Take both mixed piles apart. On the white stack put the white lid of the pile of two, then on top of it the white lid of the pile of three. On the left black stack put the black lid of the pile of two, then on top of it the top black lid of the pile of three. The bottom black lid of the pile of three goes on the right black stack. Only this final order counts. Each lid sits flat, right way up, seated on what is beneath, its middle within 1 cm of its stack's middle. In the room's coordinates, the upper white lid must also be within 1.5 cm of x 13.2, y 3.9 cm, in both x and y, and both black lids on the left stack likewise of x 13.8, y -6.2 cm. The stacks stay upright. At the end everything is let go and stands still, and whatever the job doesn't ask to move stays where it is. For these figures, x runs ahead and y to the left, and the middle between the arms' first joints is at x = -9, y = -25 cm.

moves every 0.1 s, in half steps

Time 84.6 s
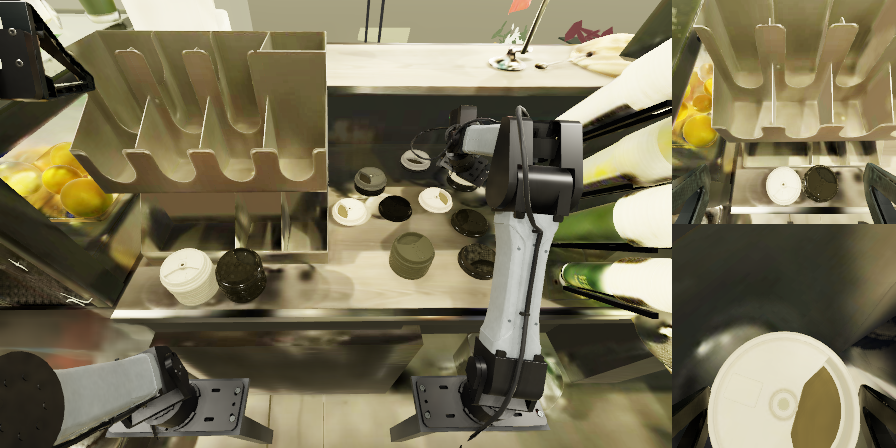C549 R601628416552573545568498426091 L428529325499563578600500501098

R487456484509498499500
R478456485511492500500
R467452485510488502500
R463448480510486502500
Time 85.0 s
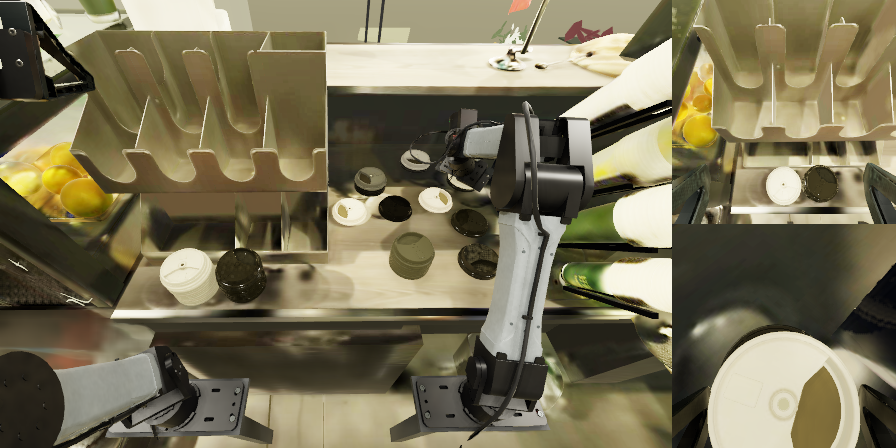C549 R599628413550573546569498428091 L428529325499563578600500501098

R462446478511486500500
R462446472509486499500
R462448467509486499500
R463448470509486499500
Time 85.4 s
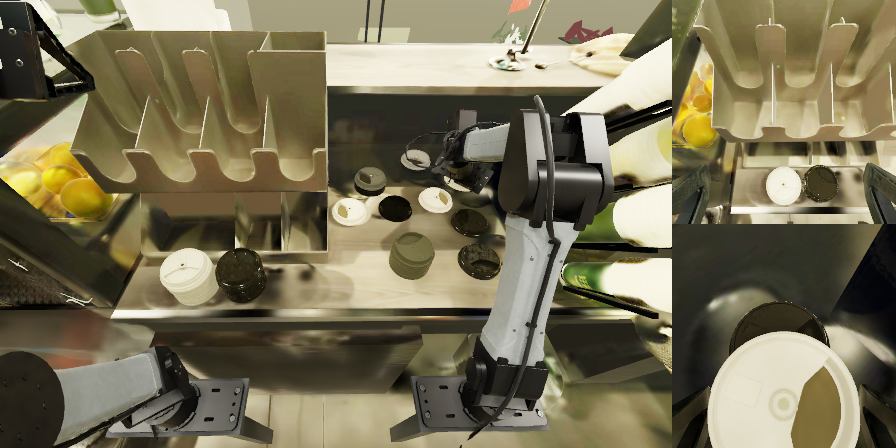C549 R594626407547573550574499432091 L428529325499563578600500501098

R465448470509486499500
R479478478503494499500
R491508485498500499500
R495512491
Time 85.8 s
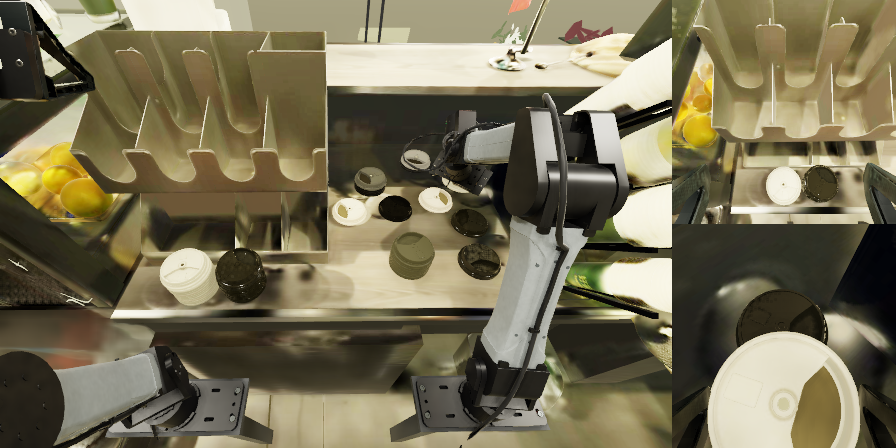C549 R591624405545573551576499435091 L428529325499563578600500501098

R497510492
R497508492
R497508492
R497508492
R497508492
R497506492
R496506494
R497502497
hold
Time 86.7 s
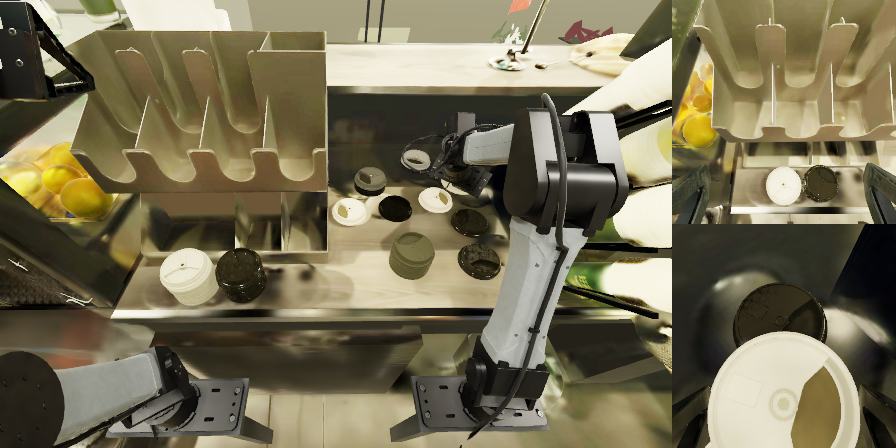C549 R591625404545574550576498435091 L428529325499563578600500501098

hold
hold
hold
hold
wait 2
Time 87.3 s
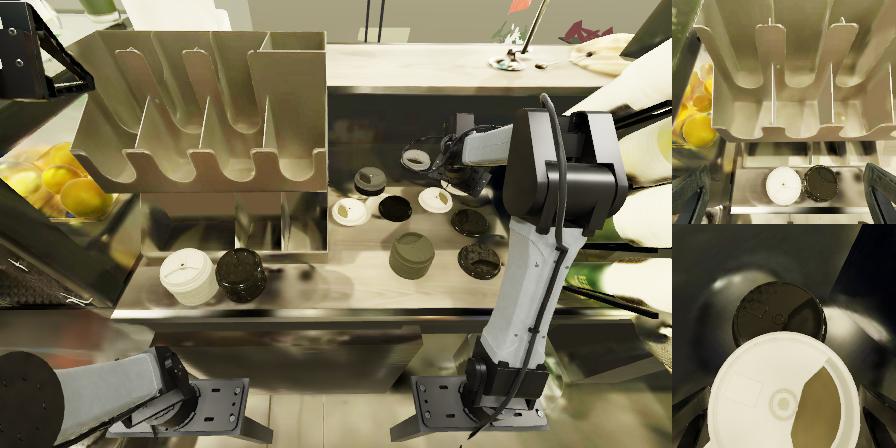C549 R590626404546573550575498434091 L428529325499563578600500501098

hold
R487472490507494499500
R472446480512488498500
R436438456509474499500
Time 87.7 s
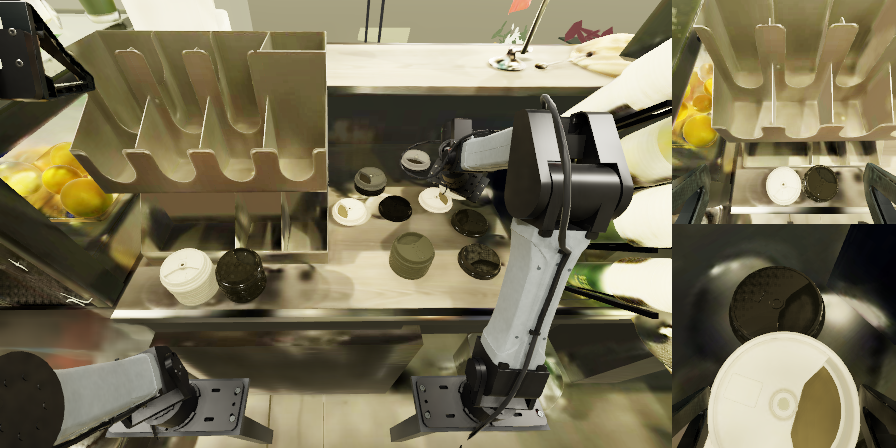C549 R588626400545573551577498436091 L428529325499563578600500501098

R409426448511460500500
R383434426506450500500
R372450411502444501500
R368460401498442499500
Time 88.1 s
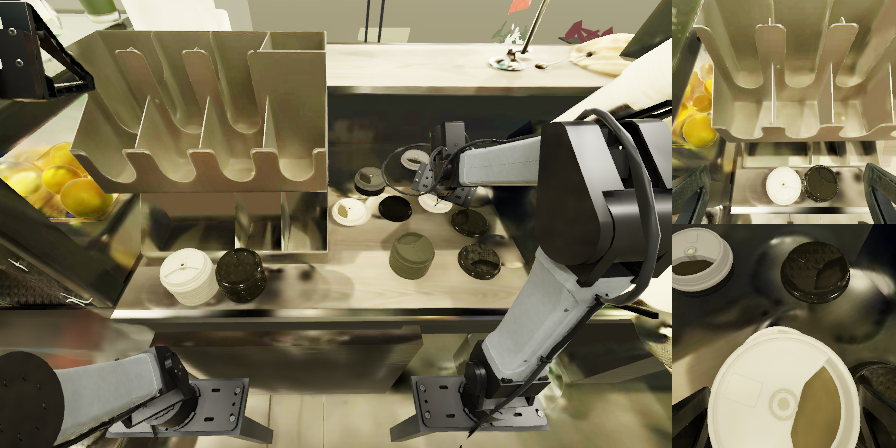C549 R569618386532572562589499455091 L428529325499563578600500501098

R367462396497442501500
R367462396497442501500
R367462396499444502500
R371462398502446501500
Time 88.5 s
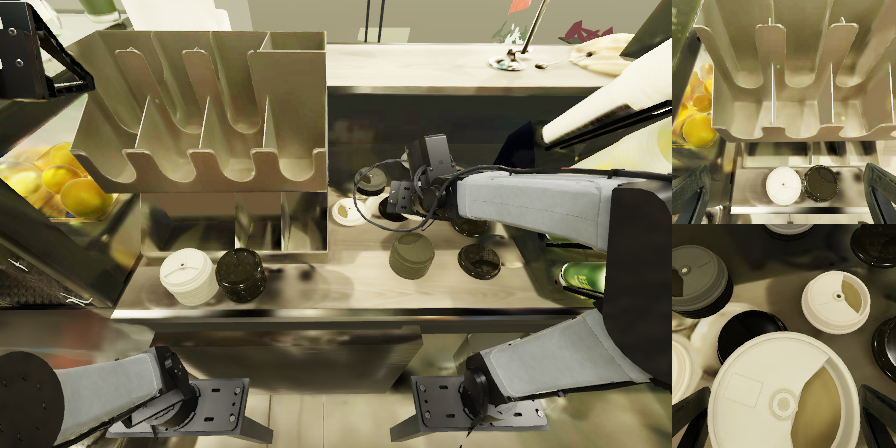C549 R547613368513573567599498483091 L428529325499563578600500501098

R374462397502448501500
R379462399502452501500
R383462400502454501500
R375448410505456504500
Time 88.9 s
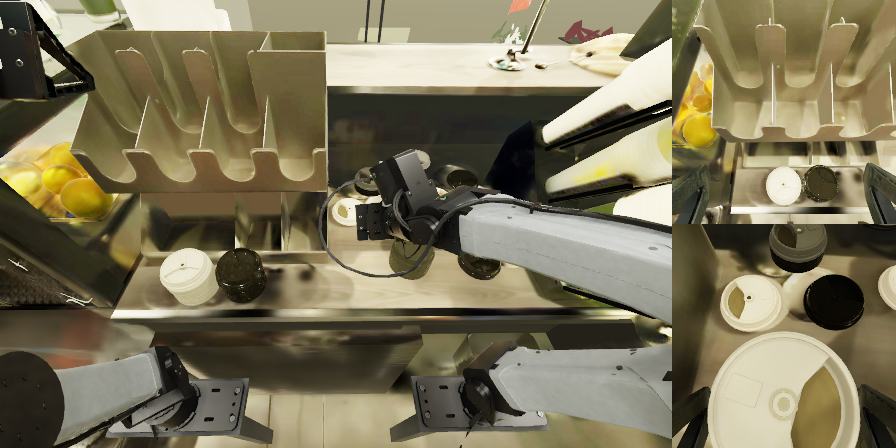C549 R524608350492573568599498514091 L428529325499563578600500501098

R366434420508458507500
R357444431506460507500
R349450441504460506500
R340466448502460505500
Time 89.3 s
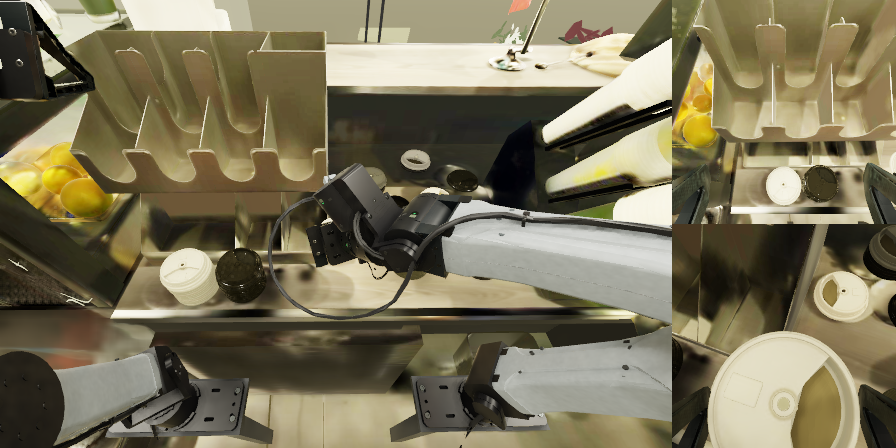C549 R499603336474572564592498540091 L428529325499563578600500501098

R332472451500458504500
R327470464503460508500
R323468473503462510500
R322476481501462507500
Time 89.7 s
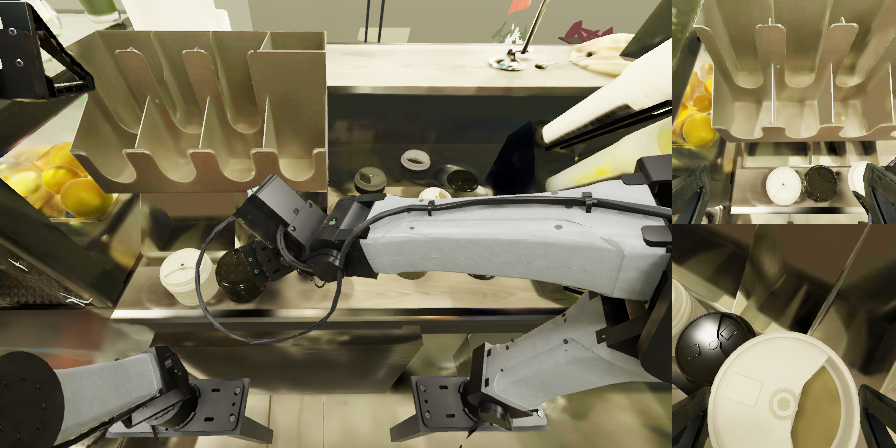C549 R471602330460572557582499558091 L428529325499563578600500501098

R322482486502462505500
R323488488501462503500
R328494488500460500500
R340498489500462500500
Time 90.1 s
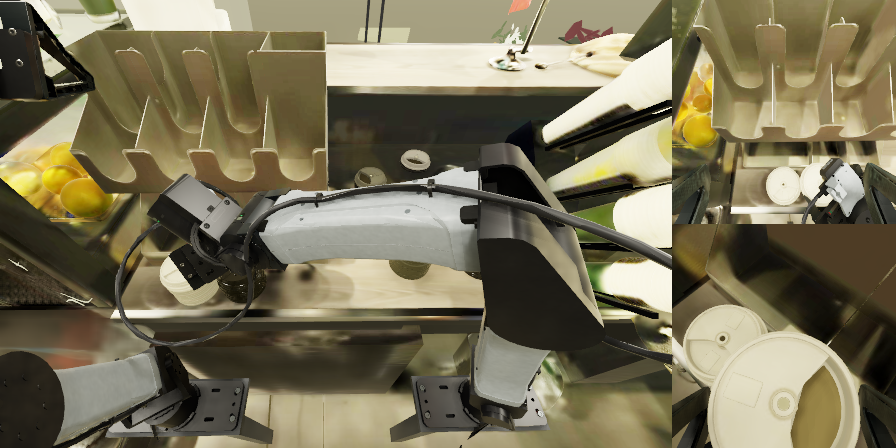C549 R443603329451572550571499570091 L428529325499563578600500501098

R354502488500462500500
R383516491501470503500
R407528495502476505500
R449552492500484500500
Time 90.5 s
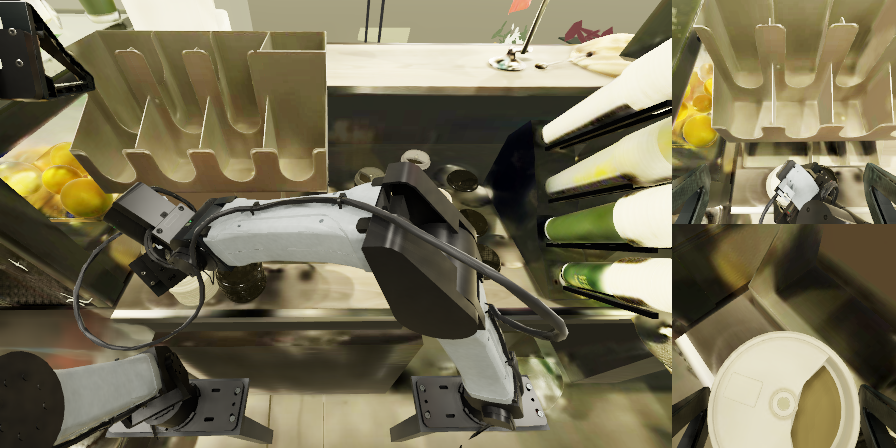C549 R426609328446571545563499578091 L428529325499563578600500501098

R480568490497488492500
R496546494498492495500
R501530498498498495500
R501518498
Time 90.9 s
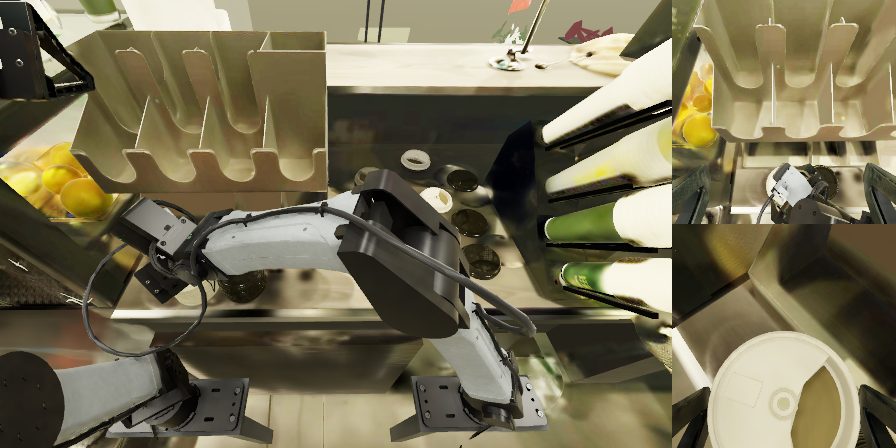C549 R425615328446572544562498578091 L428529325499563578600500501098

R498512499
R498512499
R498512499
R498512499
R498512499
R498508499
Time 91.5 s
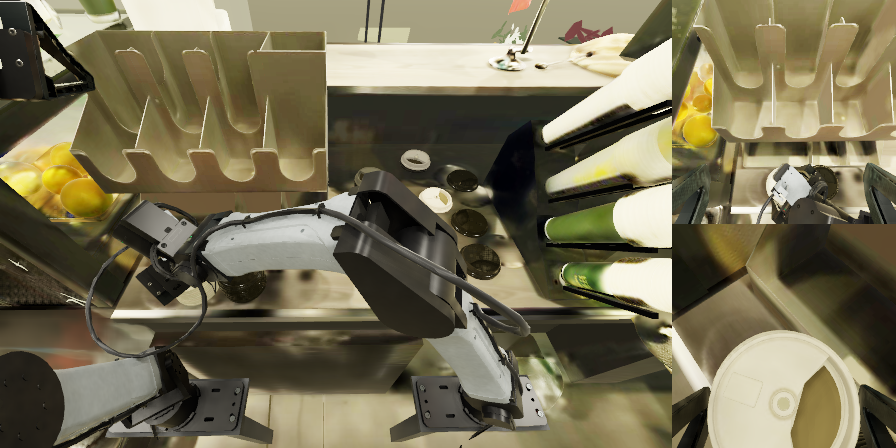C549 R425617328447573543562498578091 L428529325499563578600500501098

hold
R496496498
R496494500
R496494500
R496494500
R496494500
R496494500
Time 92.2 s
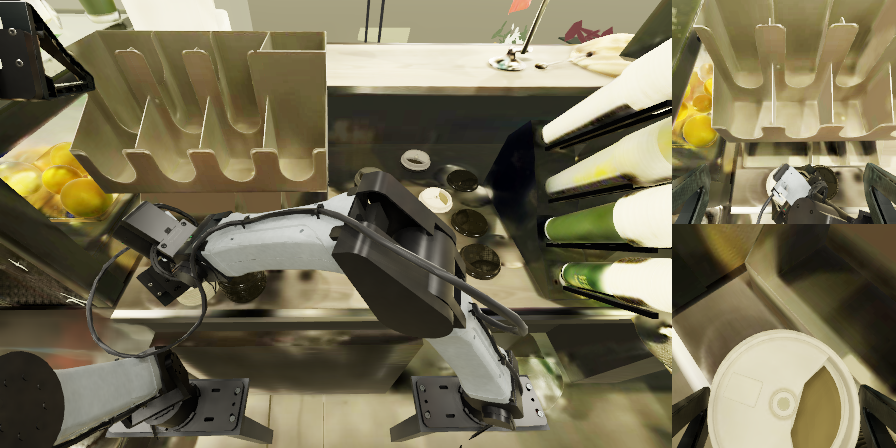C549 R425617328448573543562498579091 L428529325499563578600500501098

R496494500
R496496500
R497496501
hold
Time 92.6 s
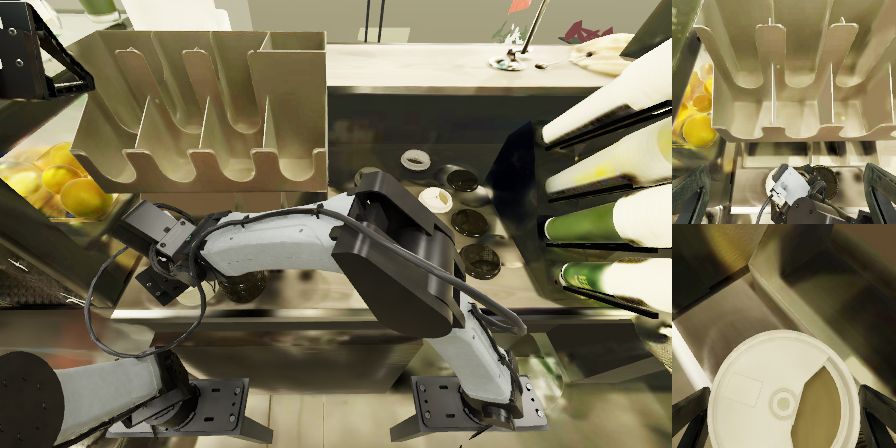C549 R424617328447573543561498579091 L428529325499563578600500501098

hold
hold
R499498502502500501514
R500498500502500501508
R500498500500500500505
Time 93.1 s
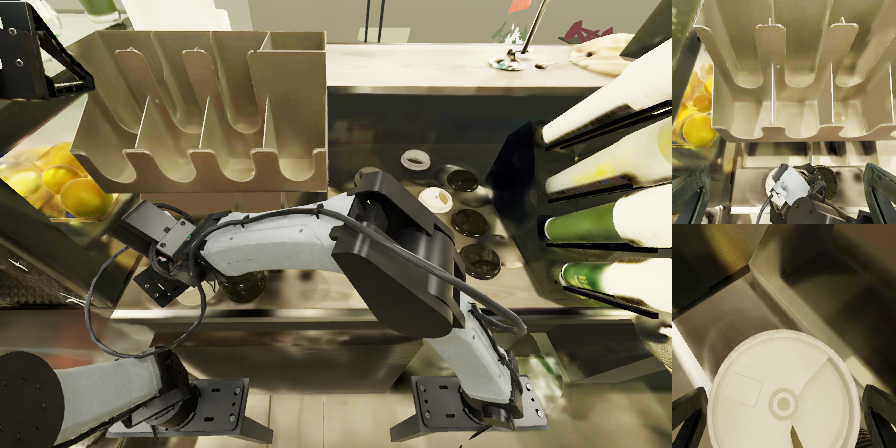C549 R424617328447573543561498579098 L428529325499563578600500501098

hold
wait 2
R501438498503500510500
R502376496506500517500
R546386497505506515500
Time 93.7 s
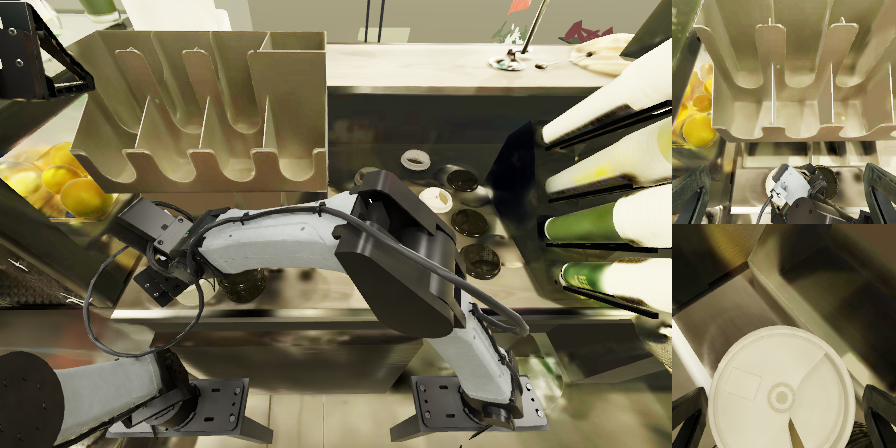C549 R426614327448574542561498579098 L428529325499563578600500501098

R589400499504512512500
R639436503503522510500
R666476512502528505500
R686500522499536502500
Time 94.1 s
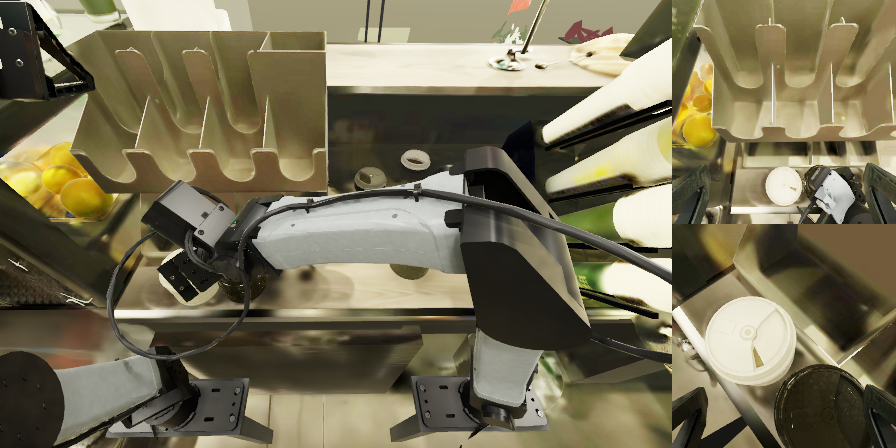C549 R445605325448572546565499576098 L428529325499563578600500501098

R691502524501538503500
R693500525501540503500
R695506525500542500500
R693510535500546500500
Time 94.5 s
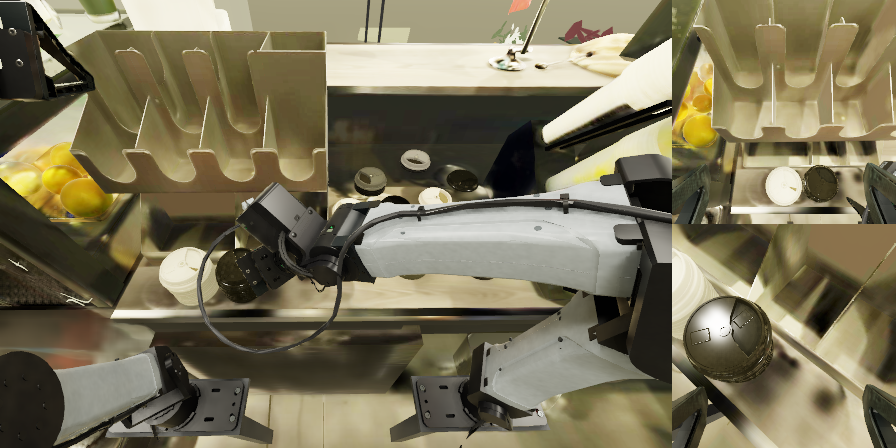C549 R476606329458574553578499563098 L428529325499563578600500501098

R690518543500550500500
R682522552500550500500
R673526558500550500500
R664536574498554499500
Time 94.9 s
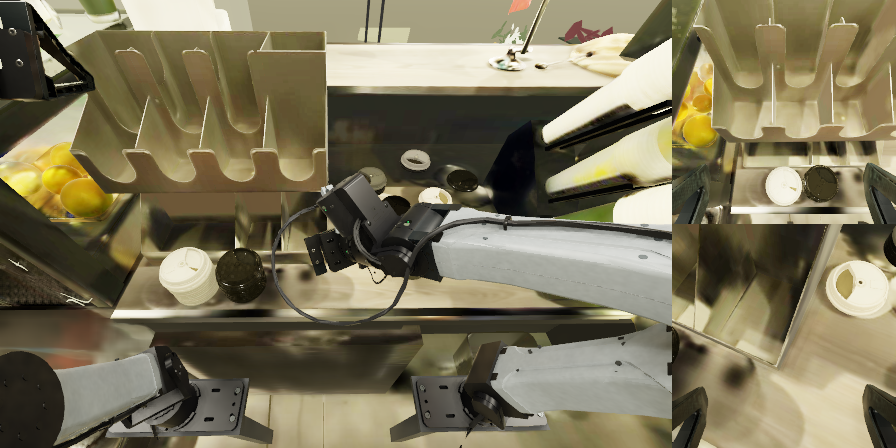C549 R505609339474574562592499539098 L428529325499563578600500501098

R655544585496556498500
R644526602501560503500
R636514612505562504500
R640514611504562502500
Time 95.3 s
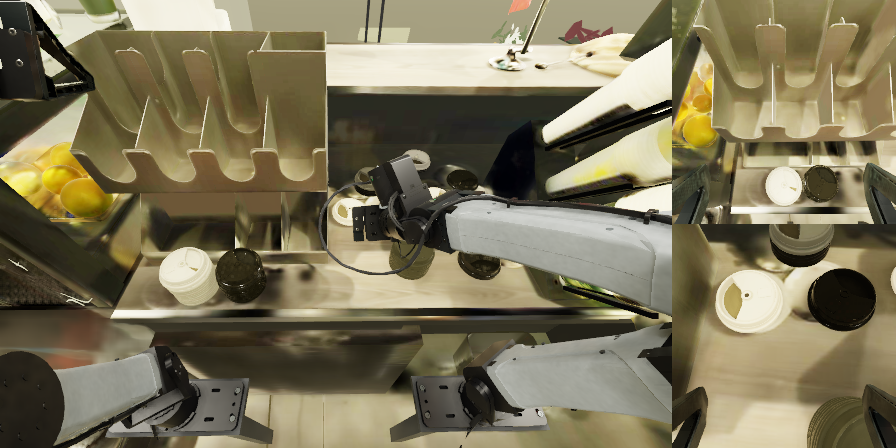C549 R529614357497574567600499506098 L428529325499563578600500501098

R645508615506564502500
R648506614506564502500
R649510612506564500500
R649514606504562500500
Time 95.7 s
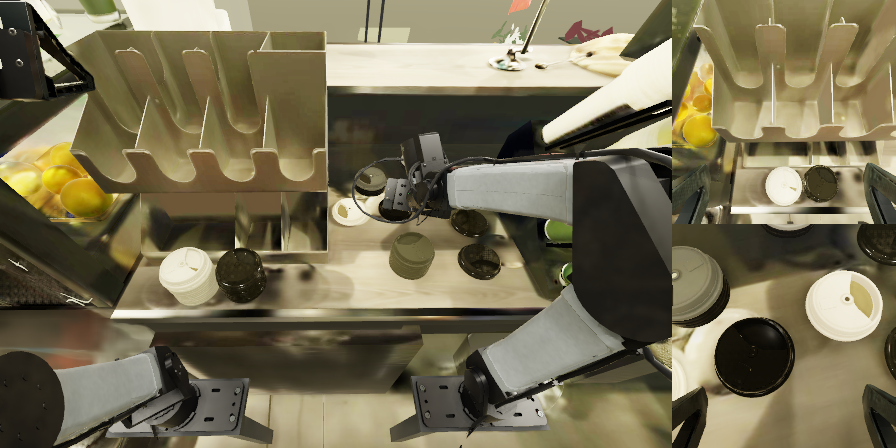C549 R553617377519575564596499473098 L428529325499563578600500501098

R651516601500562500500
R650514598502560501500
R648510597504558500500
R636508586504552500500
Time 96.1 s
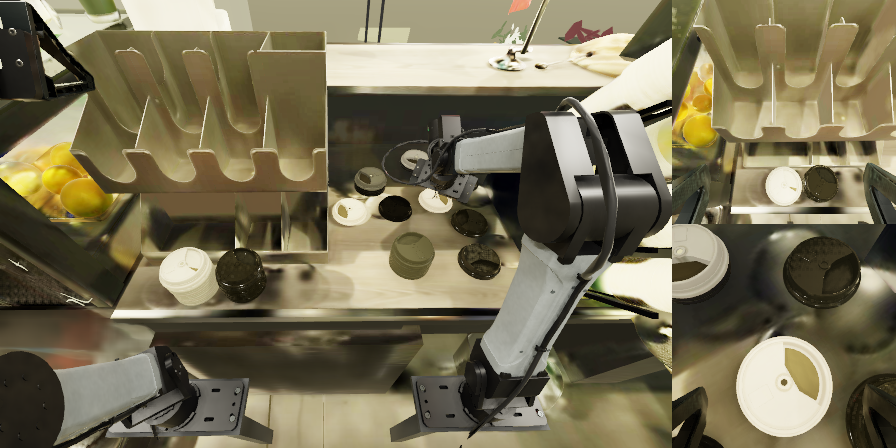C549 R576622396536576555585499447098 L428529325499563578600500501098

R625506575504548500500
R604502562507542499500
R593502553507536499500
R577502540505528498500
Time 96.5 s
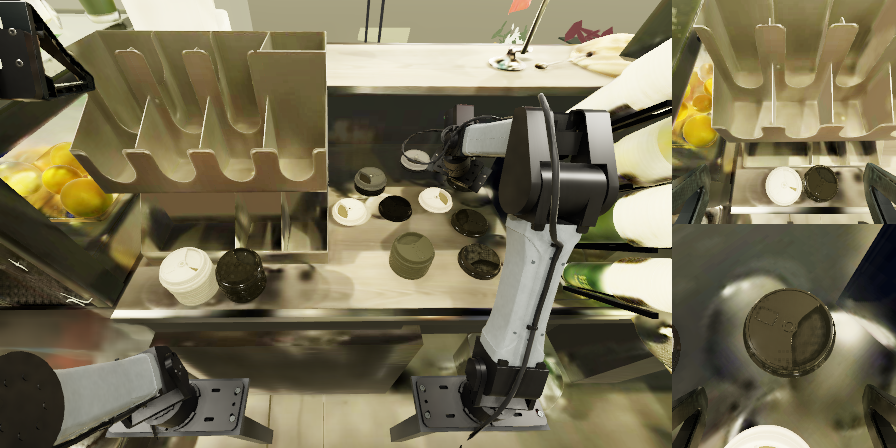C549 R591624407544576548574500432098 L428529325499563578600500501098

R568504534503522497500
R555504529503516499500
R549506529503510499500
R545508527501510498500
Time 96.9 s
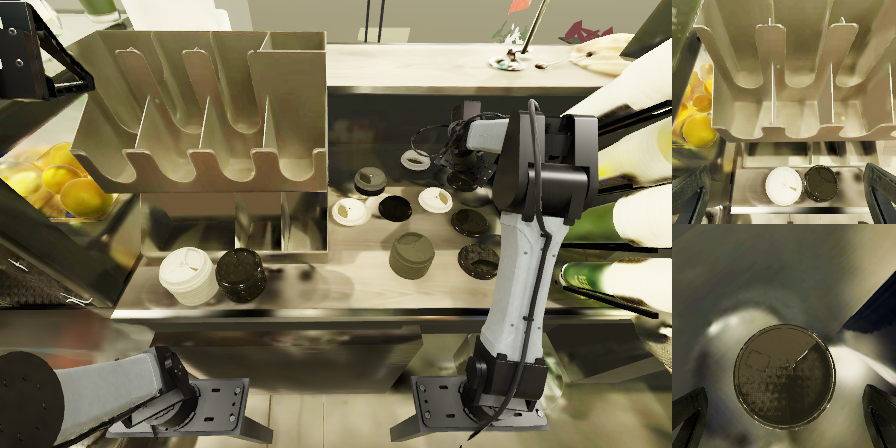C549 R598625414547575546570500429098 L428529325499563578600500501098

R544510529500508500500
R529506529501510498500
R515502528502510496500
R505514509499508497500
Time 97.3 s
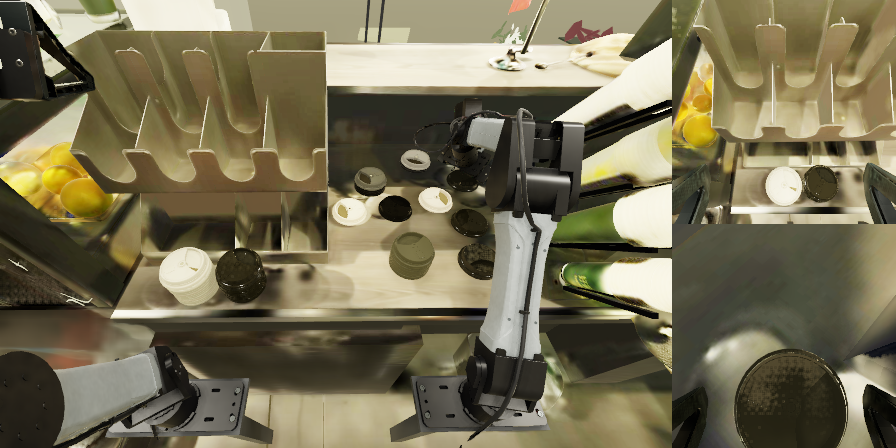C549 R602627419548576545568500427098 L428529325499563578600500501098

R506528490497508497500
R507526483497508497500
R507522483497508497500
R507522483496508498500
